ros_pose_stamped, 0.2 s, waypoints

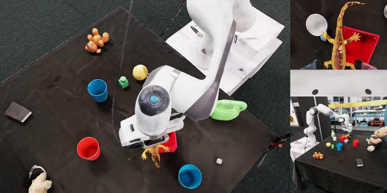R 585 178 147, 0 0 -100, -91 42 0, 65. Camera 739 318 851, -30 -33 -89, -74 67 0
pose: {position: {x: 0.5849, y: 0.1782, z: 0.1467}, orientation: {x: -0.540, y: 0.842, z: 0.000, w: 0.002}}
gripper: {position: 0.0649}

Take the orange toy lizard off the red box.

pose: {position: {x: 0.5840, y: 0.1777, z: 0.1236}, orientation: {x: -0.540, y: 0.842, z: 0.000, w: 0.001}}
gripper: {position: 0.0638}
